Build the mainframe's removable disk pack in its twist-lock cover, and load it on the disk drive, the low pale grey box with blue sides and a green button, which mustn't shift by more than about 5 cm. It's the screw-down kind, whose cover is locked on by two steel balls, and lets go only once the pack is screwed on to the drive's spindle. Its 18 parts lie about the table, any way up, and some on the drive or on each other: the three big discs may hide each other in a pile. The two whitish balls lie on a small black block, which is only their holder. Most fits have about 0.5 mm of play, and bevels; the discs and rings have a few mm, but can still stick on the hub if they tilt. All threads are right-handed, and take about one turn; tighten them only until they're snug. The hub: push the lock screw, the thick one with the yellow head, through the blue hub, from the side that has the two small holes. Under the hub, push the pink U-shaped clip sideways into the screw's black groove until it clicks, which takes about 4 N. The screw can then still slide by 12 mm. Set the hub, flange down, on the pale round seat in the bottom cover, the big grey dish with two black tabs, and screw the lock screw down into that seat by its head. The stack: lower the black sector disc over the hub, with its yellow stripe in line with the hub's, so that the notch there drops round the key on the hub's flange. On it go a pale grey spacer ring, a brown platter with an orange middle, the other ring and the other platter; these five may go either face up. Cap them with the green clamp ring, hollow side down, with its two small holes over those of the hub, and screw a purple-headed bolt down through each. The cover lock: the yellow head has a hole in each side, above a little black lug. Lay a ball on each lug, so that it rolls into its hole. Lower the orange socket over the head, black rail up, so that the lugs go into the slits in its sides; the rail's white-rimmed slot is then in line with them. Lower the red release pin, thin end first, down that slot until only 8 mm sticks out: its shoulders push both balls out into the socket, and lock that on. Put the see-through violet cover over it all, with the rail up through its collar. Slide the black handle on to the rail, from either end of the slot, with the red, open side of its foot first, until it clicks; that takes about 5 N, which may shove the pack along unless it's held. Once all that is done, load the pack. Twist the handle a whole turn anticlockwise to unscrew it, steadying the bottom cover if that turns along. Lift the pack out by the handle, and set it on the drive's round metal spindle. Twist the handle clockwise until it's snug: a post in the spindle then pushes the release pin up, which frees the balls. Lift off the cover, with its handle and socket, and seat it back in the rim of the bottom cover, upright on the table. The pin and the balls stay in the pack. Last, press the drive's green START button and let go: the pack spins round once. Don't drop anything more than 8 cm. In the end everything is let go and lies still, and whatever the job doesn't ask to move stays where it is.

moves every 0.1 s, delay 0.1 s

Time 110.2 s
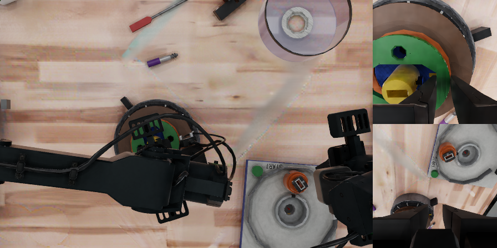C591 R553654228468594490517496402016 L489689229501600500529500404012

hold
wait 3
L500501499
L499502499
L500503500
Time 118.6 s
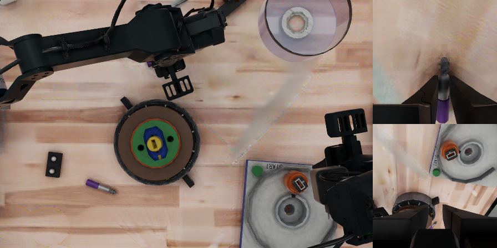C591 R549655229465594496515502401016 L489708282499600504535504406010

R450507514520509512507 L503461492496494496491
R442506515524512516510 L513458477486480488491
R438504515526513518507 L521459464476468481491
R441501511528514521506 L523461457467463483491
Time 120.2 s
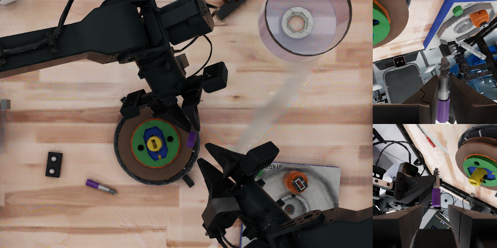C591 R508658237439545565468561428030 L504667244544550425589462527010

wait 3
R495504506
R490508511501500500500
R489509512
R491509510502500499500
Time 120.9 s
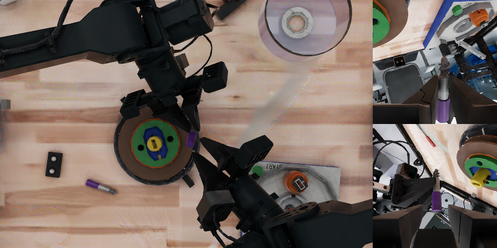C591 R505660240439544565468561428030 L504667244544549425589462527010

R493507506
R495505505
R498502502
hold
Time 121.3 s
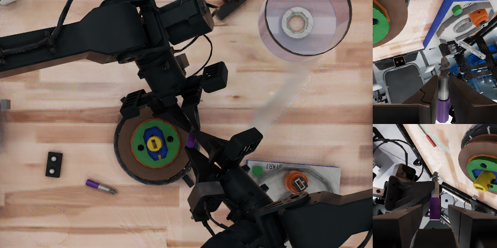C591 R502662242439544566468562428030 L504667244544549425589462527010

R500501500501500500470
R501501500501500500470
R500501500501500500483
R500501500500500500489
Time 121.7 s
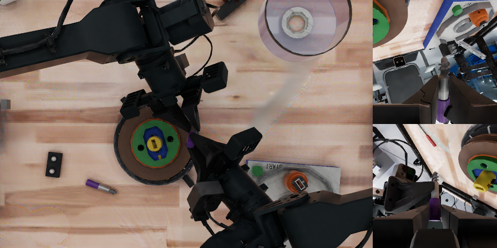C591 R502662242439543566467562429013 L504667244544549425589462527009

R501501500500500500489
R501501501501500500489
R500501501
hold
hold
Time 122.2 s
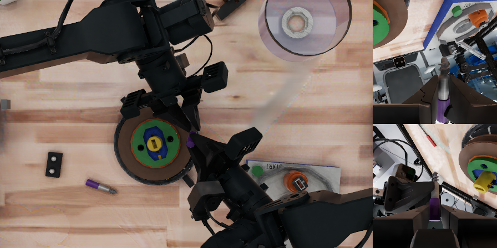C591 R502662242439543566467562429013 L504667244544550425589462527009

hold
L500500500500500500519
L500500500500500500519
L500500499500500500516
L500500501
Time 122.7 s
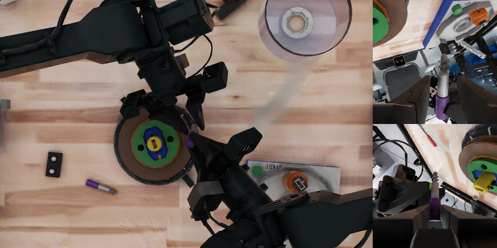C591 R503662242439543566467563429013 L504667243544549425588462527027

hold
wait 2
L497496507
L493492513
L489489518
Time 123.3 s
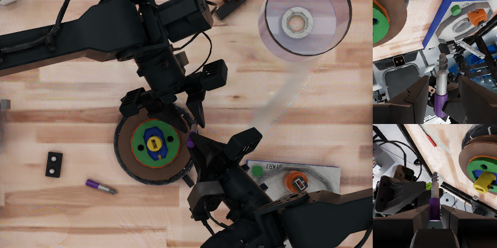C591 R502662242439543566467563429013 L503665246544549425589462527028

L488487519
L487491518506507489500
L486496516512514479500
L489506507519522468500
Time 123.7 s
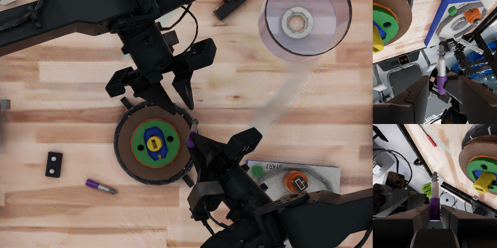C591 R502662242439543566467563429013 L498661253544549425584448515028

L493514499522526462500
L495519493524528459500
L494519494524527459500
L493516495523528459500
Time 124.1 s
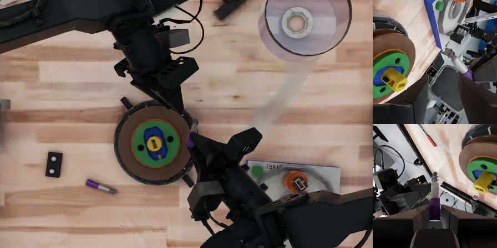C591 R502662242439543566467563429013 L495668252543549424542415468028

L492517496523528460500
R495508500491498501490 L491515497523528459500
R489515501482496503490 L490515498522527459500
R483519501470493505490 L489513498522527459500
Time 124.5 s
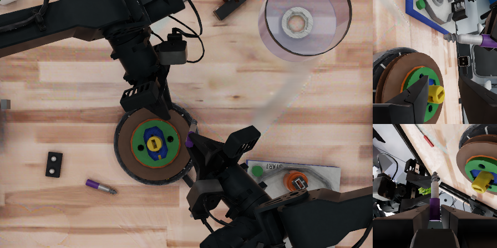C591 R501665242437550559468553422013 L491674251541550424474426438028

R479517498463491507490 L489513498522528459500
R480511495463489507490 L489512499521527460500
R484506494467490507490 L489512499520526461500
R491513495481494505490 L490509499517521468500
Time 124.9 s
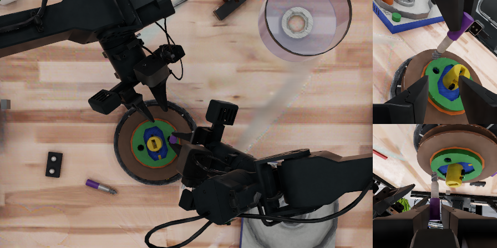C591 R493671241427564523476506403013 L487679250540550423422475443028

R496524498494498502490 L492507499513517474500
R499518499 L496504499507509487500
R500506500 L498502500502503496500
hold
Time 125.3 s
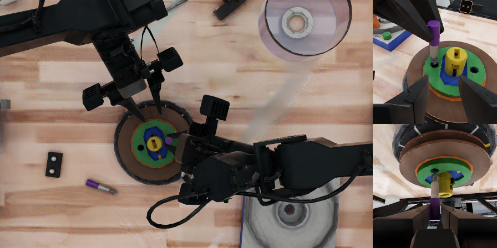C591 R492677240425564518477500403013 L485681250539550423411500455028

hold
hold
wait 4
R500501500499499499490
R500502500
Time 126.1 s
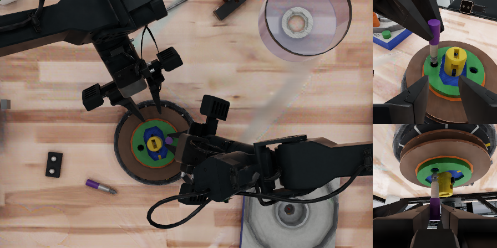C591 R493677240426564518477500403013 L485681250539550423411500455028

R500504501
R500504500
R500505500
R500505500
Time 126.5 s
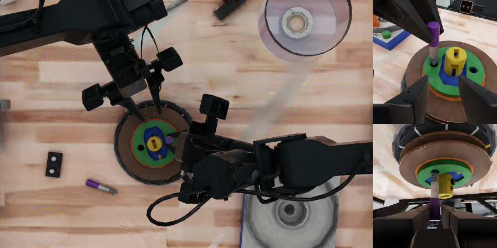C591 R492678240426565517477499403013 L485681250539550423411500455028

R500505500
R500505500
R500504500
R500505500
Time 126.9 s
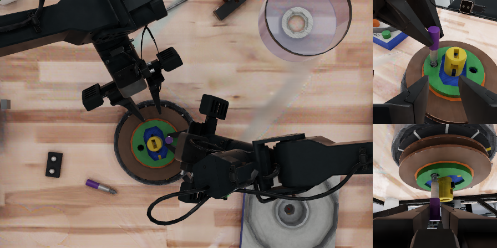C591 R492679240426565517477499403013 L485681250539550423411500455028

R500505500
R500506500
R500505500
R500506500
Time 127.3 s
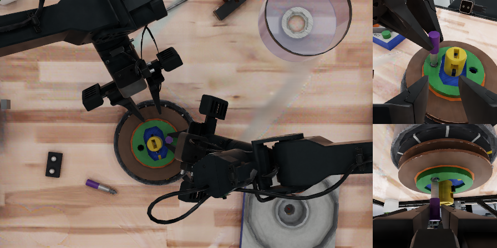C591 R492681240426565517477499403013 L485681250539550423411500455028

R500506500
R501505500
R501504500
R500506500
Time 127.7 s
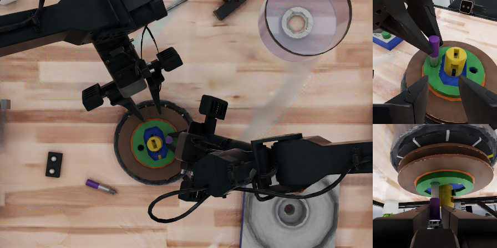C591 R492682240425564517477499403013 L485681250539550423411500455028

R500507500
R500506500
R501505500
R501505500
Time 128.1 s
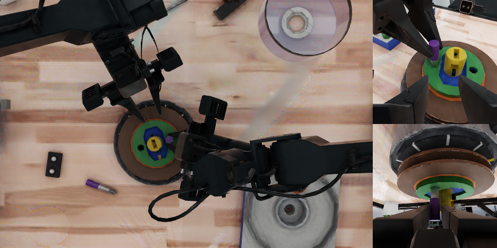C591 R492684240425564517477499403013 L485681250539550423411500455028

R500505500
R500506500
R501505500
R501503500
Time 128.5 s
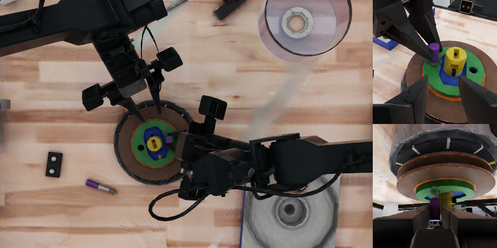C591 R492685240425564517477499403013 L485681250539550423411500455028

R501502500
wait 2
R501502500
R500502500
hold
R500501500500500500514
R500501500500500500509
R500501500500500500507
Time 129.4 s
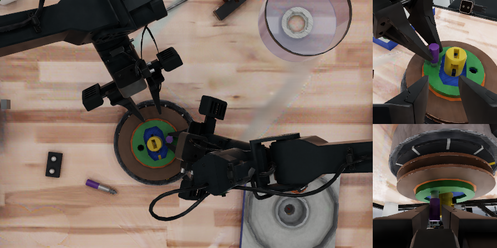C591 R493686240426565517477499403022 L485681250539550423411500455028

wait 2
R499498500
R504492499 L494494488504500501500
R509485498 L489488478507500502500
R514480497 L478486463512498504500
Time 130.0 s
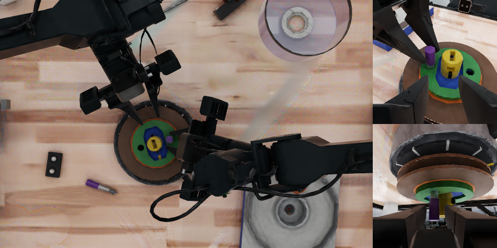C591 R494683240425565517478499402022 L483678246538554425411501455028

R517478497 L470487455516495505500
R529490488499495492500 L462499450517487505500
R540503480497490484500 L458508451515481504500
R551513474495487478500 L460527459508472504500
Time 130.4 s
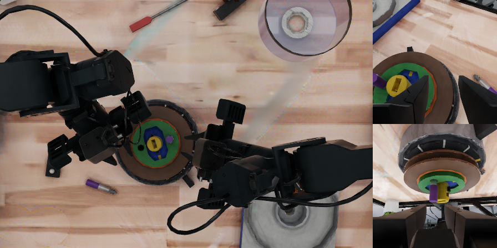C591 R505678235432572511484500401022 L469677227544571445418507443028

R557517473494486476500 L464538466503467503500
R560513477495487477500 L469550477498465504500
R560507482495489479500 L472554484495467504500
R551502487496492483500 L478548492495474504500
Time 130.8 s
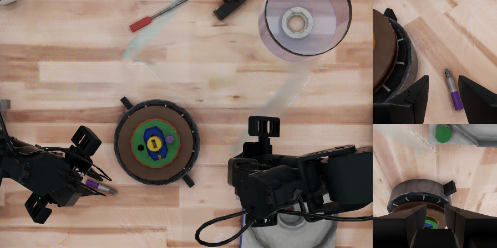C591 R528681226457590495500495400022 L455696216559575470450504413028

R541501491497494486500 L482539497497481504500
R522500495498496493500 L491520500500491503500
R508500498 L497506500500497501500
hold
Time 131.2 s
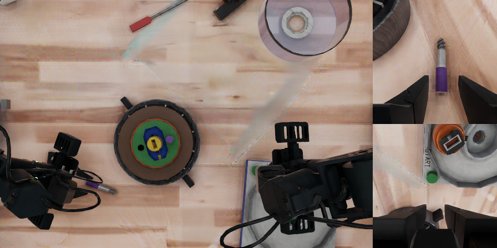C591 R539681224468594490505491401022 L450705215560577478466500406028

hold
hold
hold
L501502501
L502504500
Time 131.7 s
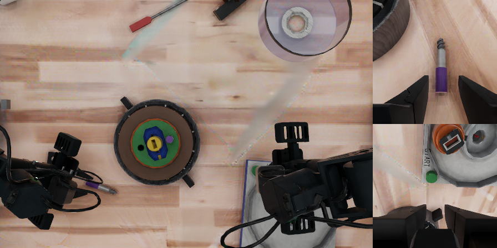C591 R539681224468594490505491401022 L450705215560577478466500406028

L502505500501501499500
L502504499
L502504499
L501505499
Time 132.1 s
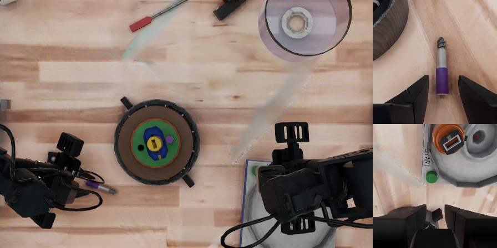C591 R539681224468594490505491401022 L451707215560576478464501407028

L502505500
L502505500
L502504499
L501504499501501500500
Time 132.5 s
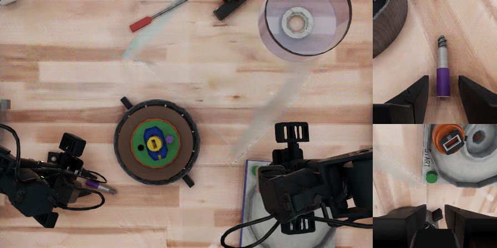C591 R539681224468594490505491401022 L452709215561576478465501406028

L502503499
L502503499
L503502499
L502503500
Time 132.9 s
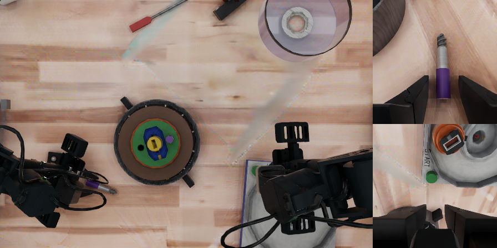C591 R539681224468594490505491401022 L452710214561576478464502407028

L500500500
L500500500
hold
hold
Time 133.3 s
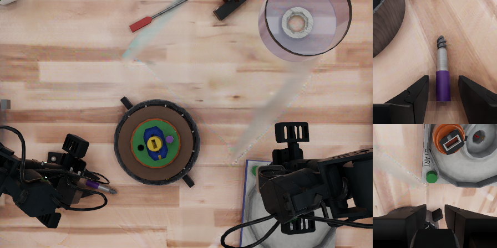C591 R539681224468594490505491401022 L453710214561576478464502407028

L500501501500500500472
L500500500500500500472
L500500501500500500484
L499500500500500500488
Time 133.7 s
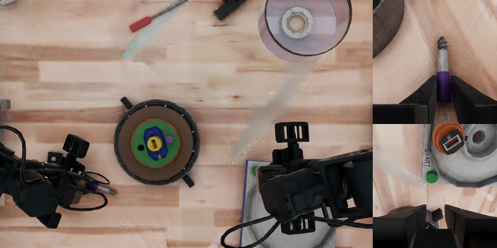C591 R539681224468594490505491401022 L453710214561576477464501407012

L499501501500500500488
L500501501500500500488
hold
hold
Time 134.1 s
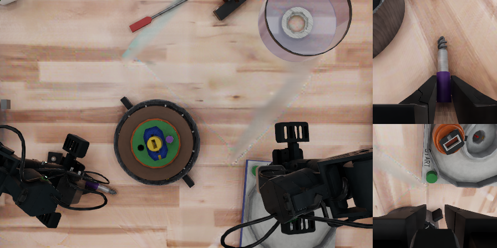C591 R539681224468594490505491401022 L453710214561576477464501407012

hold
L499493500
L499485500
L501476500501501499490
L502471499502502498490
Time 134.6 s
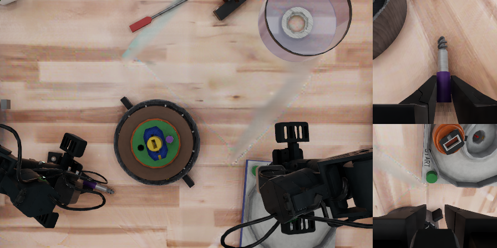C591 R539681224468594490505491401022 L452706215560577478463502407012

L509467504515513492490
L516465508527523486490
L524469511537531483490
L526475512541532483490
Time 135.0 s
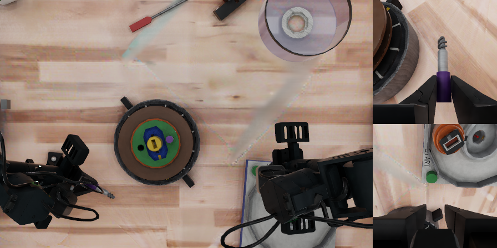C591 R539681224468594490505491401022 L457694218566574485442536426012

L526478512544533486490
L525478512545532488490
L523476514546531491490
L522476515547530494490
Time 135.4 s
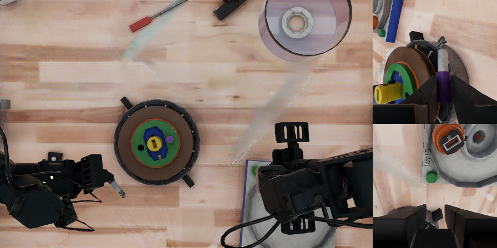C591 R539681224468594490505491401022 L467686223572569497431572493012

L520474516548529497490
L519472516548529499490
L517470517548529503490
L516470518548529505490
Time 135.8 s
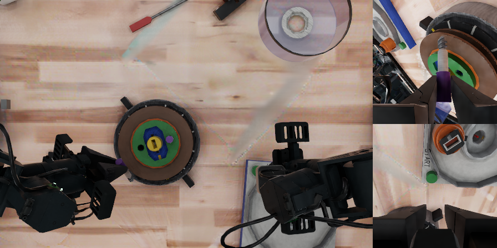C591 R539681224468594490505491401022 L475676230574567511444551565012

L514479516545527507490
L513487516542524508490
L509507509526515505490
L506521503511507502490
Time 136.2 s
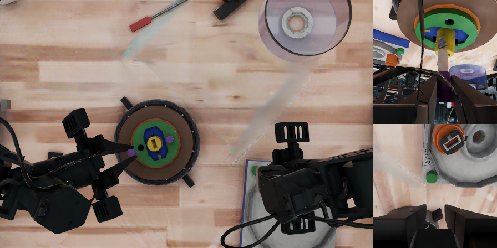C591 R539681224468594490505491401022 L479672236572565523469500595012

L502518500
L502504499
L501498500
L501498500
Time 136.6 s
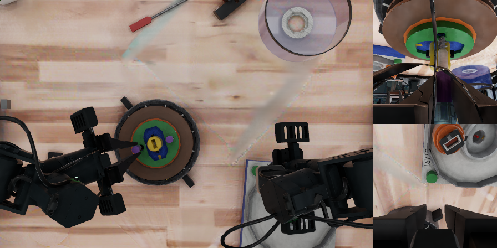C591 R539681224468594490505491401022 L480677236572566523470499595012

L501498499
L501498499
L501498499
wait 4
L500500500500500499490
L500501499501500498490
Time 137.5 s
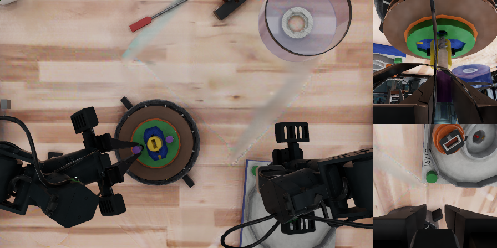C591 R539681224468594490505491401022 L480676236572565523470500595012

L500502499
L500503500
L499505500
L500505500
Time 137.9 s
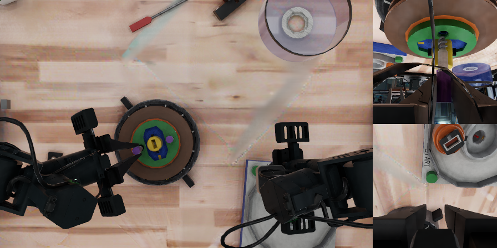C591 R539681224468594490505491401022 L480677236573564524470500595012

L500505500
L500505501
L500505501
L500504501
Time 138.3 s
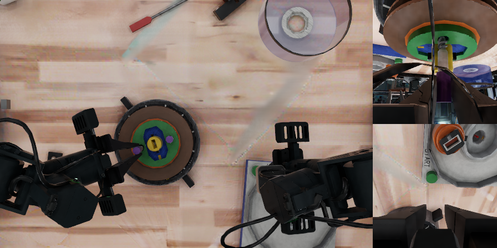C591 R539681224468594490505491401022 L480678236573564524470500595012

L500505500
L500505500
L500506500
L499506500
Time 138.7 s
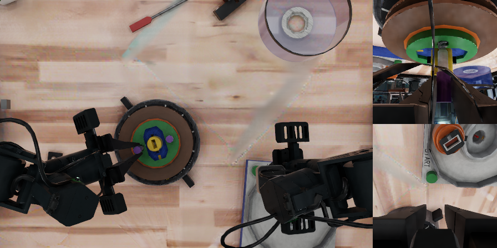C591 R539681224468594490505491401022 L480680236573564524469500595012

L500506500
L500500500
L500500500
hold
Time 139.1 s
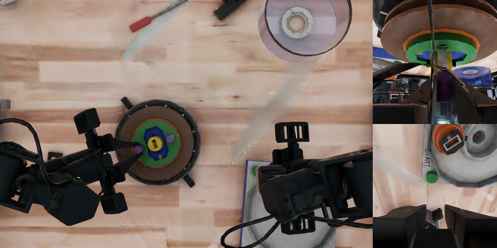C591 R539681224468594490505491401022 L480681236573564524469499595012

hold
hold
hold
L499503501
L499504501
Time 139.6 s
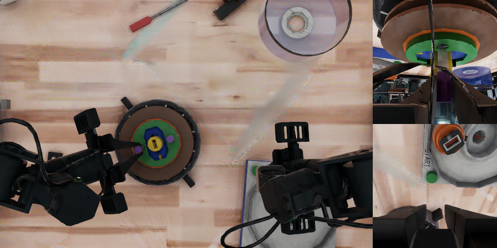C591 R539681224468594490505491401022 L480681236573563524469499595012

L500503501
L501502501
L502503500
L502504499
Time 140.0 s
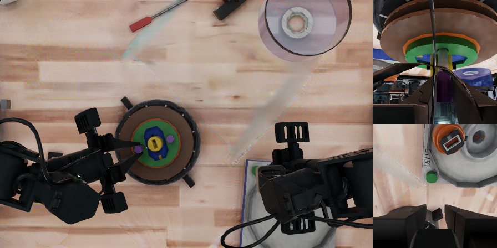C591 R539681224468594490505491401022 L480682236573564524470500595012

L501504498
L499503498
L498502498
L497502500
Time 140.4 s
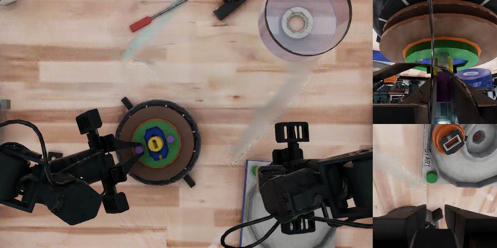C591 R539681224468594490505491401022 L480683236573563525469499595012

L497501501
L498501501
L499503503
L500504502
